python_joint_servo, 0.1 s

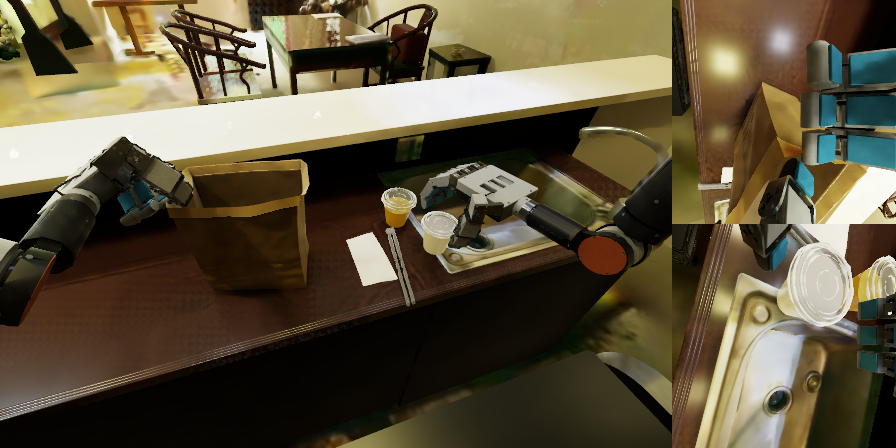R joints 9 47 92 98 -53 -81 -9, 562 -446 81, 5 1 -100, -93 37 -4, 108, tips -101 -44 147, -142 -171 142, -113 -188 140, -86 -207 137. L joints -147 -93 -48 101 19 -83 112, 625 97 241, -1 -50 -86, 84 47 -28, 0, tips -102 77 128, -78 80 105, -49 89 93, -25 104 82. Torso joints 422. Base. Head -18 42. Camera 124 -17 583, 71 -23 -67, -31 -95 0
right.servo_j([0.163, 0.824, 1.598, 1.703, -0.931, -1.417, -0.163])
right.gripper.move(0.108)
right.move_thumb(-0.101, -0.044, 0.147)
right.move_index(-0.142, -0.171, 0.142)
right.move_middle(-0.113, -0.188, 0.140)
right.move_ring(-0.086, -0.207, 0.137)
left.servo_j([-2.561, -1.632, -0.845, 1.769, 0.334, -1.445, 1.950])
left.gripper.move(0.000)
left.move_thumb(-0.102, 0.077, 0.128)
left.move_index(-0.078, 0.080, 0.105)
left.move_middle(-0.049, 0.089, 0.093)
left.move_ring(-0.025, 0.104, 0.082)
torso.move(0.422)
base.move(0.000, 0.000, 0.000)
head.move(-0.313, 0.729)

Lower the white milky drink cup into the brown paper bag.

right.gripper.move(0.100)
right.move_thumb(-0.101, -0.045, 0.146)
right.move_index(-0.135, -0.163, 0.144)
right.move_middle(-0.109, -0.182, 0.141)
right.move_ring(-0.080, -0.198, 0.138)
left.move_thumb(-0.101, 0.077, 0.128)
head.move(-0.312, 0.728)
